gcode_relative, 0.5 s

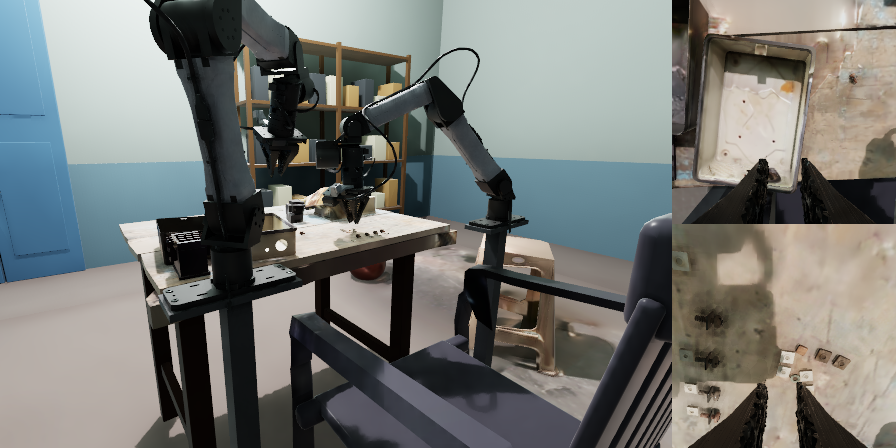R 211 -23 40, -1 -3 -100, 98 20 -2, 20. L 203 215 185, 36 -1 -93, -6 -100 -1, 22. Camera -519 575 245, 78 -58 -23, -59 -81 0

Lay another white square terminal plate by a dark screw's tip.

T1 G91 G1 X15.8 Y-13.0 Z-7.4 A-0.3 B0.2 C1.7 S20.5
T2 G91 G1 X0.0 Y0.0 Z0.0 A0.0 B0.0 C0.0 S20.9
